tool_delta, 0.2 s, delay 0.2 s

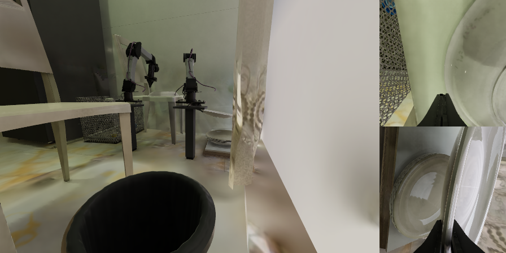R 115 167 1328, 74 67 4, 67 -74 8, 7. L -388 -52 1528, -16 98 11, 97 17 -17, 0. Camera 456, 0 23 97, 100 0 0

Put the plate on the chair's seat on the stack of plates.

R478454538501482524493 L488491523511489502500
